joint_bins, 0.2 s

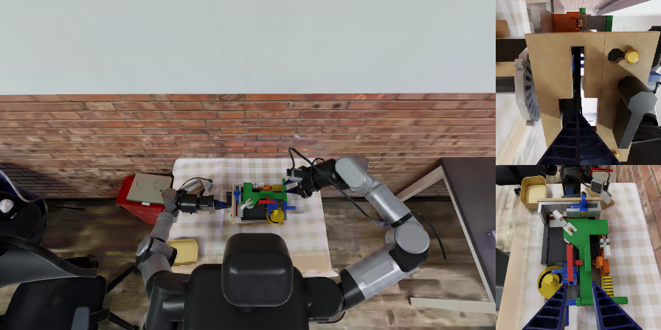R joints -90 -86 73 -94 39 -68 22, 393 -158 354, 1 70 -71, 100 0 2, 29. L joints -37 33 -22 -47 134 89 111, 372 64 190, -1 -100 1, 0 1 100, 0. Camera 25 -4 1296, 45 0 -89, -1 -100 0

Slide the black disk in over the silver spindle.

128 128 128 128 128 128 128 75 128 129 128 130 129 130 129 0
